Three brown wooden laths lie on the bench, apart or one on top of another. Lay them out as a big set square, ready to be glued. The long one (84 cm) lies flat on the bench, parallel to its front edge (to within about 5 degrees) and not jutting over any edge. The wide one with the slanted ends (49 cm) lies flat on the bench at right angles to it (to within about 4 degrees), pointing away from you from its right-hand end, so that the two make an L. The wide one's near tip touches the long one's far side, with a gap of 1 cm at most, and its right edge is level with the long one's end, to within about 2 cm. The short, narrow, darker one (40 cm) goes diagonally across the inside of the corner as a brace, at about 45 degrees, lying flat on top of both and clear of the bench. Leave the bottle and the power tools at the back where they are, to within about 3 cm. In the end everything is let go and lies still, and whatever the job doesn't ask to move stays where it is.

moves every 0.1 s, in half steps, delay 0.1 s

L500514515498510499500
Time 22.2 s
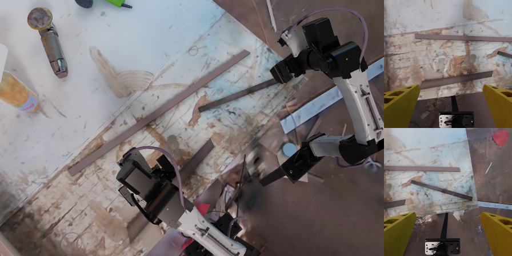C575 R573739371470587538578500562094 L467739285470587539577498563094

L502526530496520499500
L500550558494538498494
L504566580495554496494
L508584600491570495493
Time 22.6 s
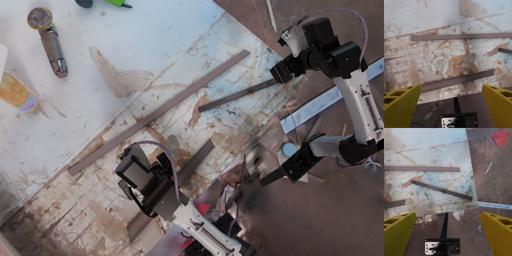C575 R573739371470587538578500562094 L467744290475589539583499555090

L511594612491580495495
L513598618490586497493
L516598617490588497495
L516596617492590500493
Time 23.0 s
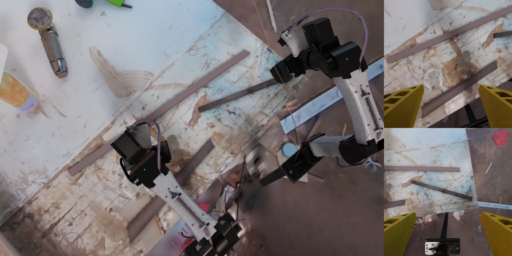C575 R573739371470587538578500562094 L467761307494593537598498520081

L510586622497590503495
L504574628504590509493
L502570630505590510495
L502572630505592510493
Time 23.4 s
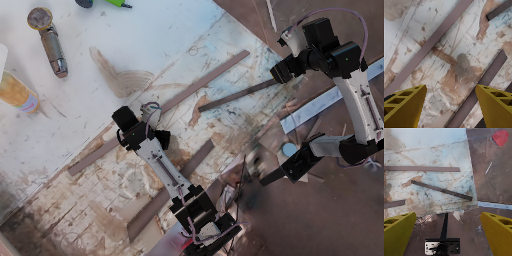C575 R573739371470587538578500562094 L468781325511596527597495476072

L502576628504592509495
L507570612504584509494
L505564604506578508500
L502542580508562509500
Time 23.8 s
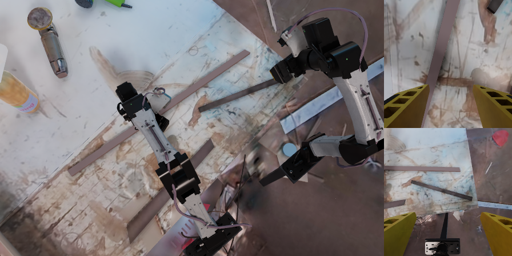C575 R573739371470587538578500562094 L469797344520597517578495438063

L495530565508548509500
L497510539508530507500
L497498526509518505500
L500492515508510502500
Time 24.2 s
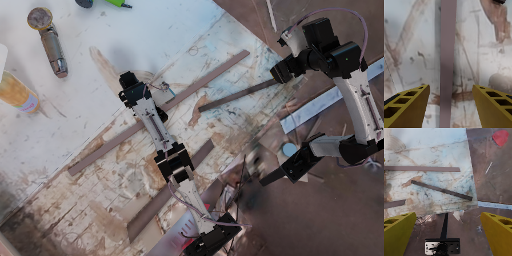C575 R573739371470587538578500562094 L469803352521597513562497422063

L498492514508506502500
L501496511504504501500
L502496509
L501496511
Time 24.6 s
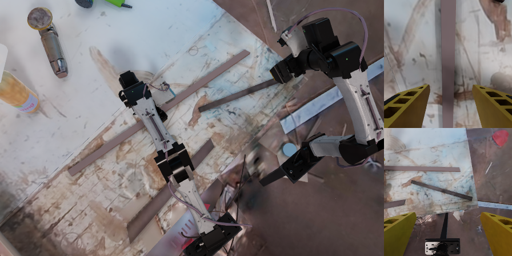C575 R573739371470587538578500562094 L468802353520597514560499420063

L503498505
L503500503
hold
hold
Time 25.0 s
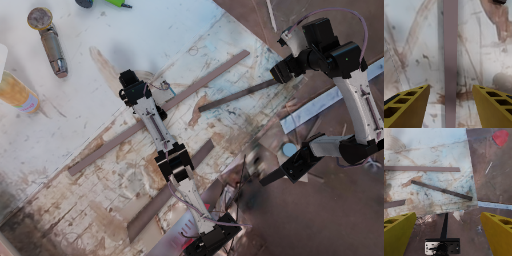C575 R573739371470587538578500562094 L468802354520597515560500420063

hold
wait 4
L502520501
L503540503
L508560500499502498500
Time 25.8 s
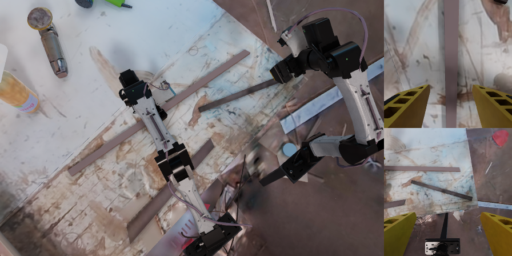C575 R573739371470587538578500562094 L468804354520597516560501420063

L511560497
L510546495
L507534492
L504516493
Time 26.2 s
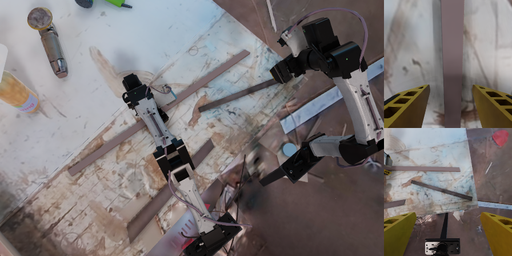C575 R573739371470587538578500562094 L469814355520597515559500419063

L504504495
L504498495
L504500495
L504500495
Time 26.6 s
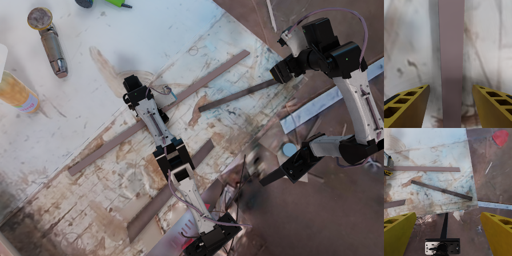C575 R573739371470587538578500562094 L469815354521597514559500419062

L504500495
L504500495500500500460
L502500494498500499460
L499500496498500501460
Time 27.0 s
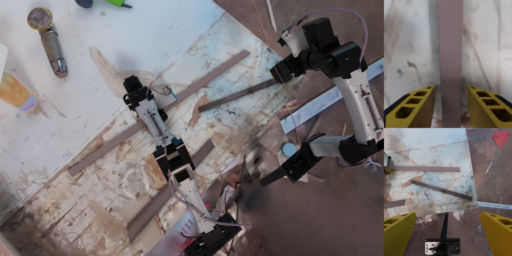C575 R573739371470587538578500562094 L470815354521597515559500419033

L499500498498500501474
L499500498499500502475
L496500499499500502475
L499492496
L499484498501500502490
L496468501505500506490
L496452499507500506490
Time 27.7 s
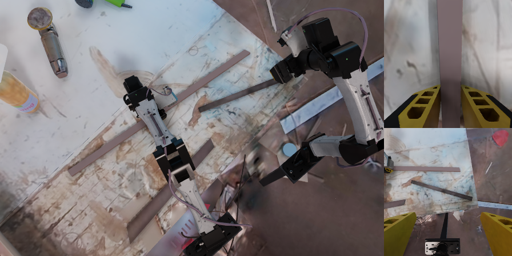C575 R573739371470587538578500562094 L470815354521597515559500419025

L496434499505500504490
L495416503503500503490
L490406512507500506490
L480410532516500509490
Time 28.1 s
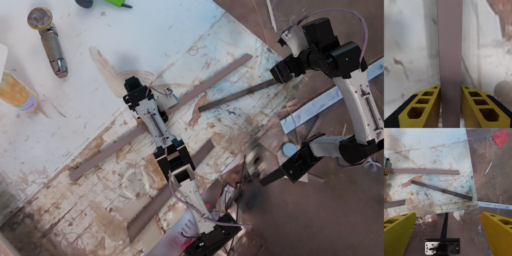C575 R573739371470587538578500562094 L471811350523597509559493419025

L487444530513500504490
L494470521510500501490
L494486519510500501490
L495482517510500501490
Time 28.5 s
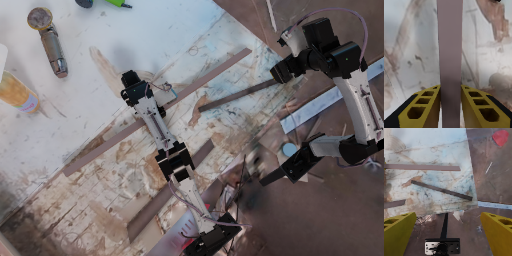C575 R573739371470587538578500562094 L470804352521597511559496419025

L497480516508500500490
L497480516508500500490
L497480516510500501490
L499484510506500500490
